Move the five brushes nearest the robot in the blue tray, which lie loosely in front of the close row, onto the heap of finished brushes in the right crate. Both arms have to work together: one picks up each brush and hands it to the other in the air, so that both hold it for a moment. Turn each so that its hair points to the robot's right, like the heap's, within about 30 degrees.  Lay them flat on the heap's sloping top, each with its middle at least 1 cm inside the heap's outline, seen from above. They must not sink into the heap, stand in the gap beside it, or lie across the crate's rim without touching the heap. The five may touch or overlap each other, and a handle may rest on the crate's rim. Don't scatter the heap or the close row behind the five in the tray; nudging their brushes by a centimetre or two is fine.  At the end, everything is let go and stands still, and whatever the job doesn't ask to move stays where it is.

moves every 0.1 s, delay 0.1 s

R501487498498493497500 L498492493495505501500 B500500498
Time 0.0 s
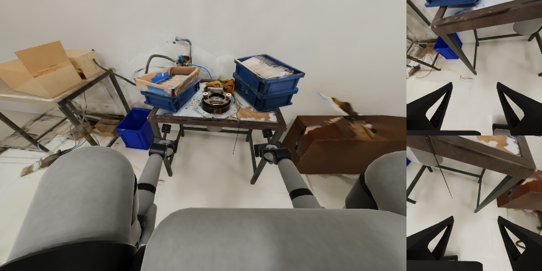C545 R589661380515567573598479500089e578606263 L449657385488566575598522497089e455605267

R502475495495486495500 L495484486490510502500
R504467495495483494500 L492478484489512503500
R505468495494483494500 L492479484488512503500
R503468495494482495500 L495479483488513502500
R503467495495482495500 L493477484489513502500
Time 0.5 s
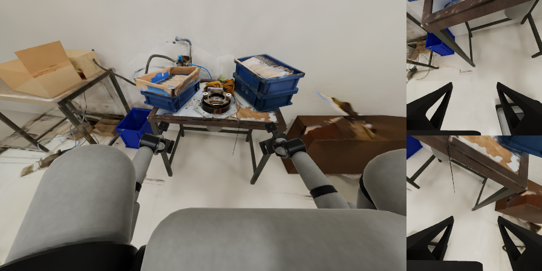C545 R591648377503572569593472525089e591600261 L447650377498578562595522477089e444600266

R504467494495483495500 L492477483489513502500
R503468494495482496500 L493478482489513501500
R503468494495482496500 L493477482489514501500
R504466495496482496500 L492477481489514501500
R503464496498481496500 L491475481490514501500
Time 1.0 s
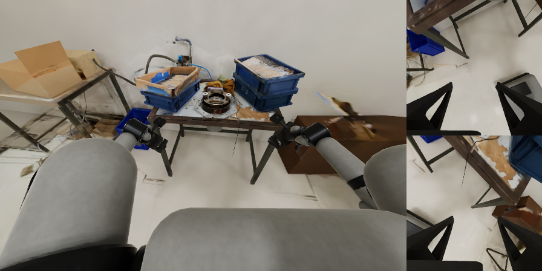C545 R593632374489579560577469555089e609584261 L444639369509589545586515452089e427585267

R503465495498481496500 L491475480490514500500
R505464495498481496500 L492475479491515500500
R504463496499481497500 L492474479492515500500
R504463496500481497500 L492473477492516499500
R503464495500481497500 L491473476492516499500
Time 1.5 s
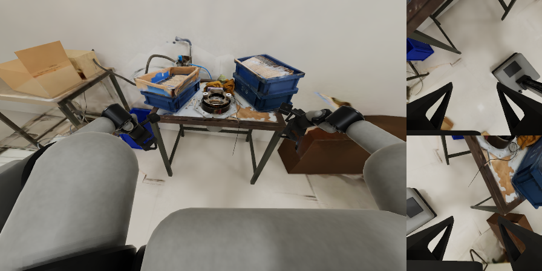C545 R594615371475582551552467579089e619566259 L440627359519595526571505430089e415564265

R502465494500481497500 L490472476494516499500
R503465495500482496500 L489469477496516499500
R505465495501482496500 L489472474497517500500
R504464495502482497500 L490479469496517500500
R505465495503482497500 L487477470498517501500
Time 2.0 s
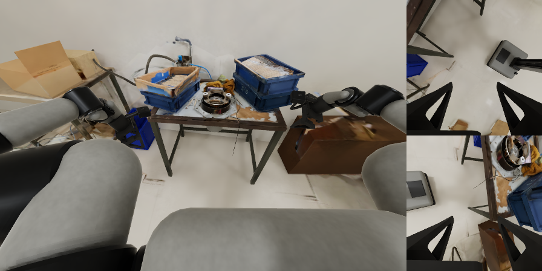C545 R595597369465584541521464591089e623553258 L437611348530595513547497412089e409538259

R504468493502482497500 L484474473500516502500
R504466494503482496500 L485470476502516502500
R504463495504482496500 L487466480504516502500
R503462496505482496500 L488468477505516502500
R503463496506482496500 L488471477505516503500
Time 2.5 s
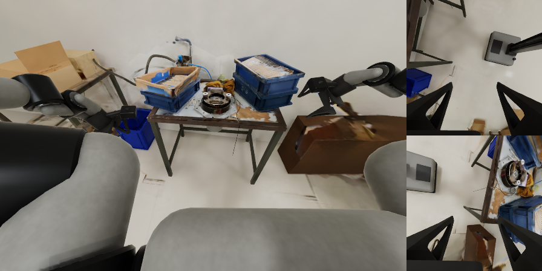C545 R598581365460586532488460591089e624545259 L432599335533594507519500402089e417507253

R502464496506482496500 L488471478506515504500
R503465496505482495500 L489471478506516503500
R502465496505482495500 L489472478506515504500
R502463497506483495500e495481513 L489472479507515505500
R499477499505490497500e497483507 L493483488505509503500
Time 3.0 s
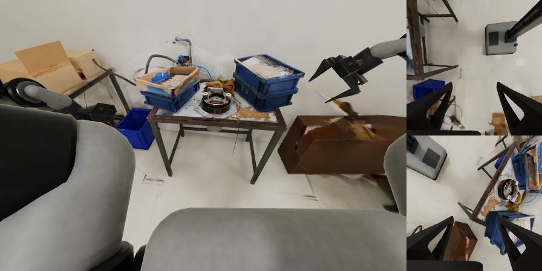C545 R600564362459587526457456579089e623542263 L428585324531595508490511401089e424494245

R499488500503497499500 L495494496
R498496500
R498499500 L500502498
R498499500 L501502499
R498500500 L501502499
hold
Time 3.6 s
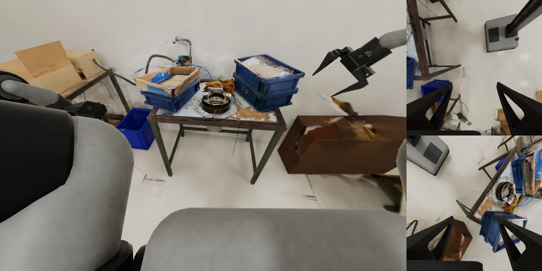C545 R601559362460588526452455575089e622538264 L426582322530595509485514402089e427491242

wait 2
B505501499
B510503497
B514504496
B518505496
B519505496
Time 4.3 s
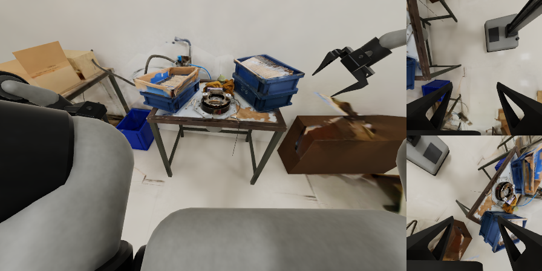C545 R601559363459588526452455575089e622538265 L426582323529595510485514402089e427491243

B519505496
B519505496
B519505496
B519505496
B519505496
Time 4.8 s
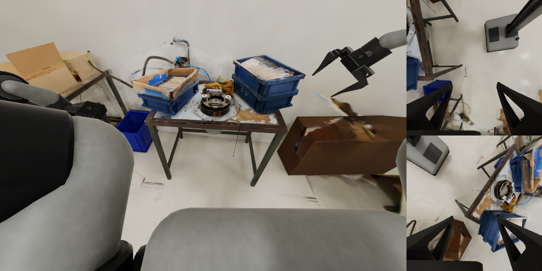C546 R600554364459588526451455575089e622533266 L425577323529595510486514402089e427486243

B519506495
B519506495
B518506496
B518505496
B518505496
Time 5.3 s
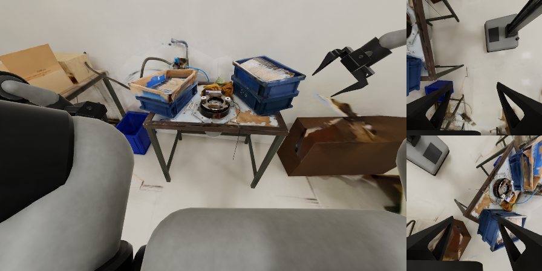C546 R600556364459587526452455575089e621535266 L425579325529595509485514402089e426488245

B519505496
B519505496
B519505495
B519505495
B519506496
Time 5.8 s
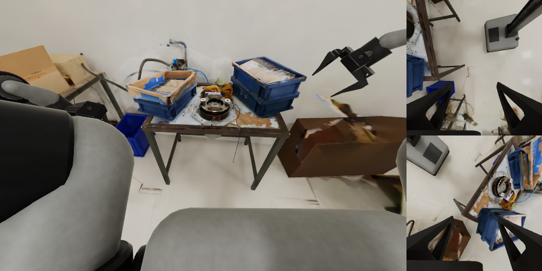C545 R599558363459587526451455575089e621537265 L424581322529595510485514402089e425490243

B519506496
B519506496
B519505496
B519505496
B519505496
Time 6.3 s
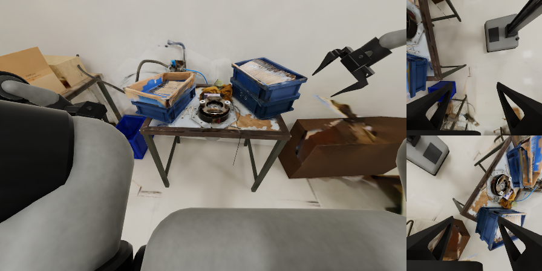C545 R598555364459587526451455575089e620534266 L424578322529595510486514402089e425488243

B519505496
B519506495
B518506495
B518506496
B518505496
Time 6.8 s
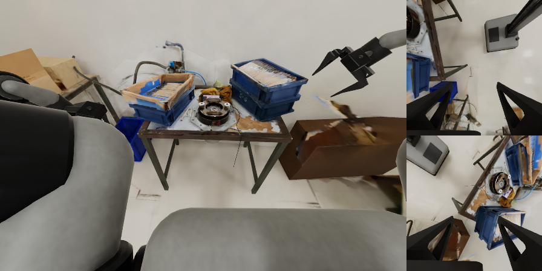C546 R600554362460587527452455575089e621533264 L425577324529595509484514402089e425486244

B519505496
B519505496
B519505496
B519506496
B519506496
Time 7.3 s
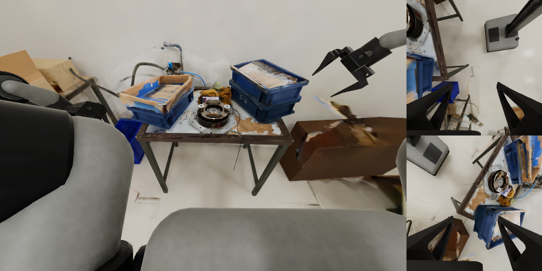C546 R600557363459587526451455575089e621536265 L425579323529595510485514402089e426489243

B519506495
B519505495
B519505496
B518505496
B518505496
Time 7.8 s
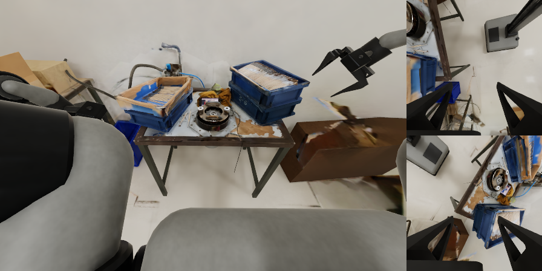C546 R598559365459587526451455575089e620538267 L424582324529595510486514402089e425491244

B518505496
B519506496
B519506496
B519506495
B519505495
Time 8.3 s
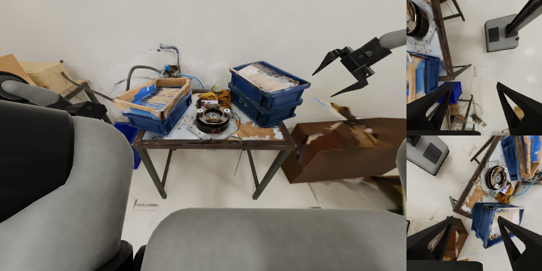C546 R598556363459587526451455575089e620535265 L423578322529595510486514402089e425488242

B519505496
B519505496
B519506496
B519506496
B519506496
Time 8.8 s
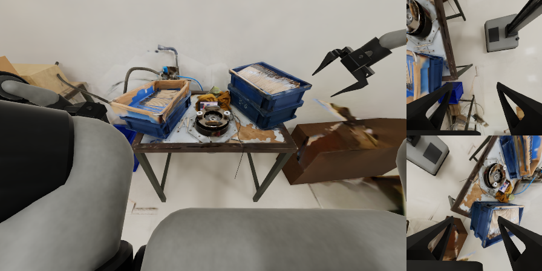C545 R597561364459587526451455575089e619540266 L422584324529595510485514402089e423493244

B519505495
B519505495
B518505496
B518505496
B518506496
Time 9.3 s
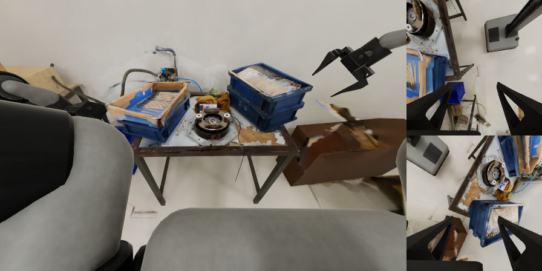C546 R600558363459587527452455575089e620537264 L424580324529595509484514402089e425490244

B519506496
B519506496
B519506496
B519505496
B519505496
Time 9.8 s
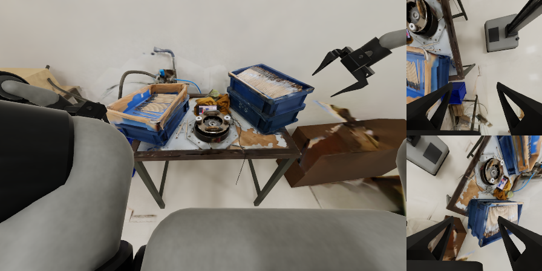C546 R601558362459587526451455574089e623537264 L426580320529595510486514402089e428490240

B519505495
B519505495
B519506495
B518506496
B518506496
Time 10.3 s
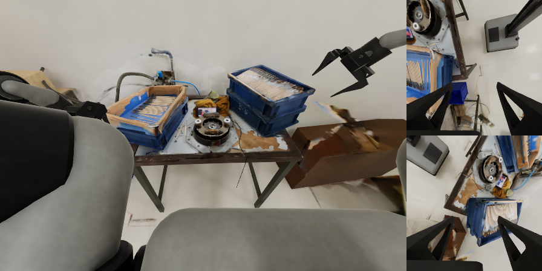C545 R600557364459587526451455575089e621535266 L425579324529595510485514402089e426489244

B518506496
B519505496
B519505496
B519505496
B519505496
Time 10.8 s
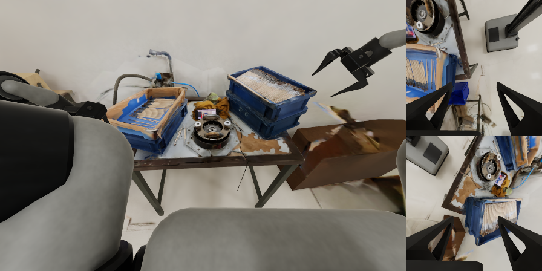C546 R599556360459587526451455575089e621535262 L424578320529595510485514402089e426488240

B519506496
B519506495
B519506495
B519506496
B519505496
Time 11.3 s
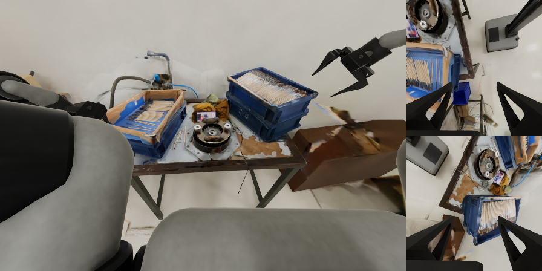C546 R598556363459587526451455575089e620534265 L423578323529595510485514402089e425488243

B518505496
B518505496
B518506495
B519506496
B519506496
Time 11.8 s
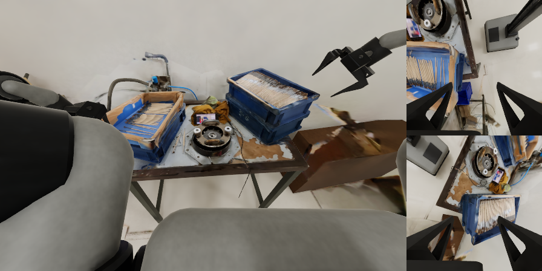C545 R598554366459587526452455575089e619533268 L423577326529595509485514402089e424486247

B519506496
B519505496
B519505495
B519505495
B519506496
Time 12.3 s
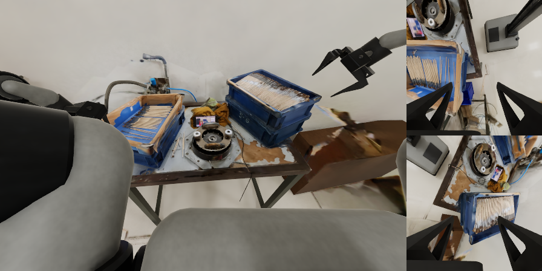C546 R598557364459587526450455574089e621536267 L423580321529595510487514402089e426489242

B519506496
B518506496
B518506496
B518505496
B519505495
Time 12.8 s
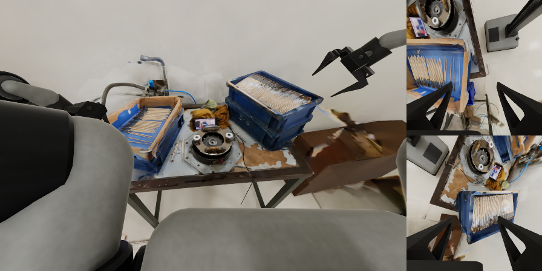C545 R600555365459587526451455575089e621534267 L425578324529595510485514402089e426487244

B519505495
B519506496
B519506496
B519506496
B519506496
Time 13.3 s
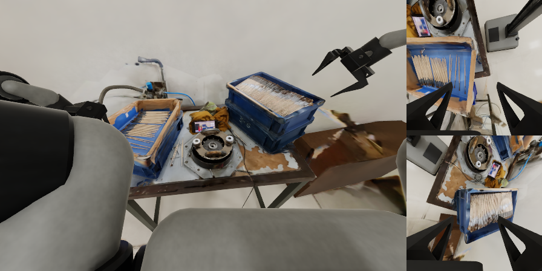C545 R599555362459587526452455575089e620534264 L424578323529595509485514402089e425487243

B518505496
B518505495
B518505496
B519506496
B519506496
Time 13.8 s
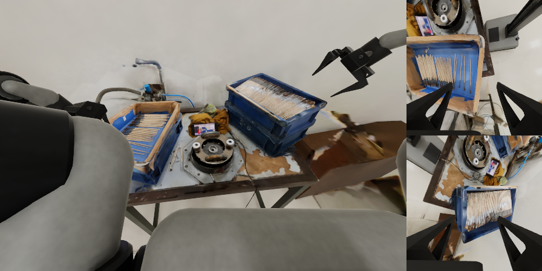C546 R598558362460587527452455576089e619537264 L423580324530595509484514402089e423490244

B519506495
B519506496
B518506496
B518506496
B518505496
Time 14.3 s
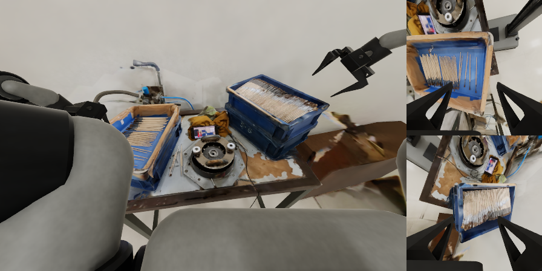C545 R602555365459587526451455575089e623534267 L427577325529595510486514402089e428487245

B519505495
B519505495
B519505496
B519506496
B519506496
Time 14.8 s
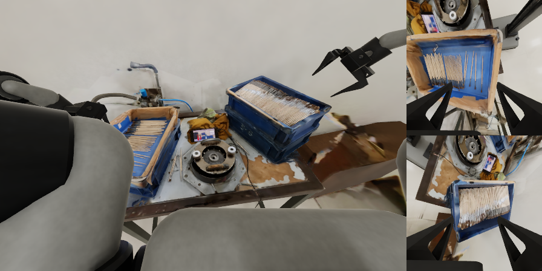C545 R600556363459587526452455575089e621535265 L425579324529595509485514402089e426488244

B514504497
B509503498
hold
hold
hold
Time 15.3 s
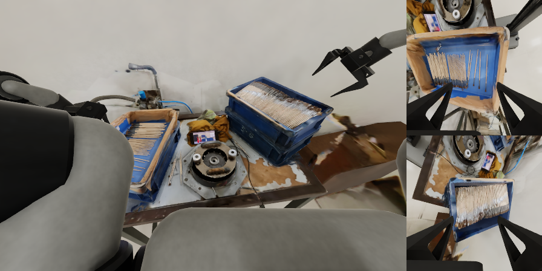C545 R599555362459587526451455574089e621534264 L424578320529595510486514402089e426488240

hold
L491509497497500501460
L481519494495500501460
L475528492492500501460
L477530492491500501462
L484523494493501501478
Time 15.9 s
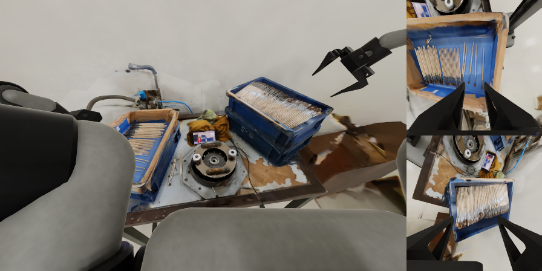C545 R599555362459587526451455574089e621534264 L417585318528596503487507401031e423491244

L488524495493501501494
L487529495491501501500
L488532494491501500500
L493522495494501500500
L498518497497501500500
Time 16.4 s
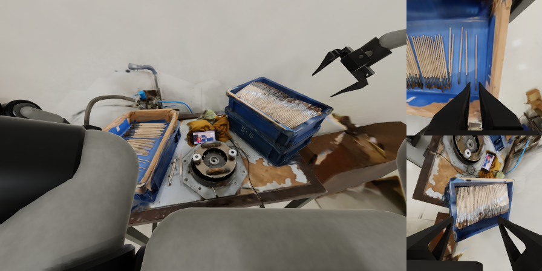C545 R599555362459587526451455574089e621534264 L411597315527596491486494401016e417500249

L498517499498500501500
L499518499
L500515499
L499511501500500500500
L499509501
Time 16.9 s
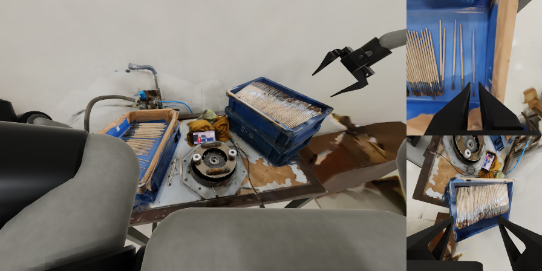C545 R599555362459587526451455574089e621534264 L411605314527596487486491401016e415505251

L499509501499500501500
L499509501
L500509501
L499508500
L499505501
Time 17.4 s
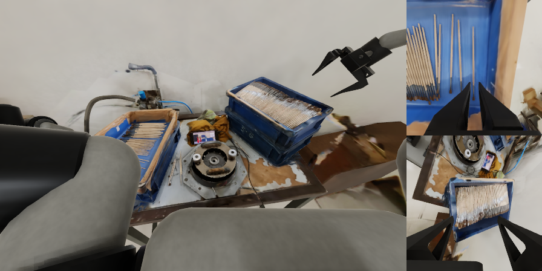C545 R599555362459587526451455574089e621534264 L411609313526595486485489402016e414507252

L498502502
L498501502
L499501502
L499501502
L499501502
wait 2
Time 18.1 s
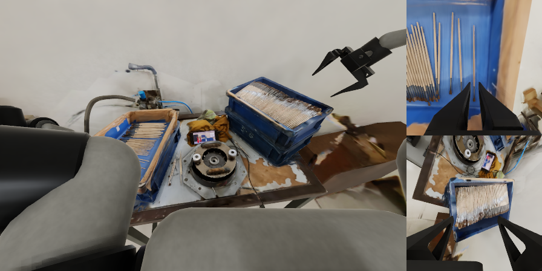C545 R599555362459587526451455574089e621534264 L410610314526596486486490402016e414508252

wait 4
L499505500
L498510499
L499512498499500500500
L500511498
L500508500
L500508499
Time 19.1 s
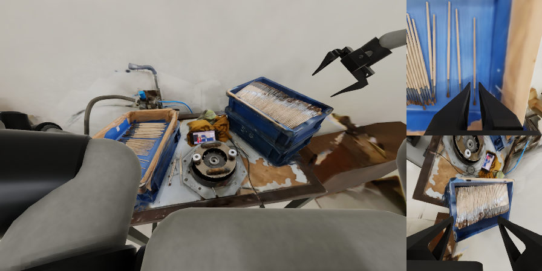C545 R599555362459587526451455574089e621534264 L410614313526596486486489402016e413511253

L500507499
L500508499
L500507499
L501504499
L501503499
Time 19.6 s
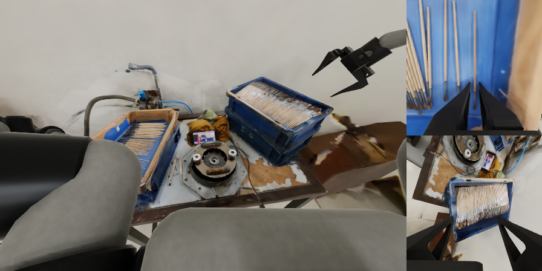C545 R599555362459587526451455574089e621534264 L409617313525596486485489402016e412513254

L501503499
L501503499
L501503499
L501503499
L501503499
L501503499
R500500500500499500460 L501503499499500499484
R500500500500500500460 L501503499499500499484
R499499500500500500460 L502503499
R500499500499500500475 L503503498
R500500500500500500491 L503503498
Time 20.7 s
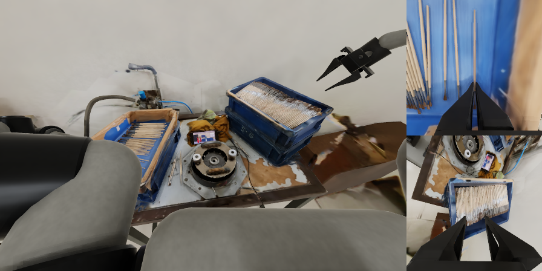C545 R599555362458587526450455574035e621534264 L409617314525596486486489402004e412513254

L503503498
L502503498
L503503498
L503503497
L503503497
L502503498
R492502498 L501493499
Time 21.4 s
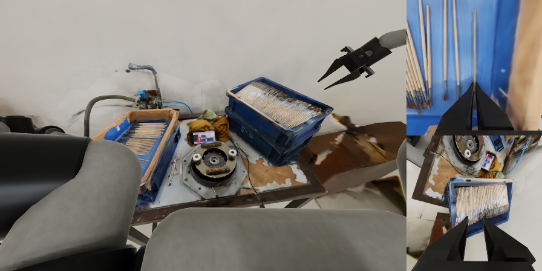C545 R599555362459587526450455574029e621534264 L409617314525596486485489402004e412513254

R485504496500499500500 L501483499
R480506494500497500500 L500470501
R479506493501496501500e501484492 L497461502
R477506493501495501500e501484493 L501458504501504500497
R477506492502493500500 L504460504501507500497
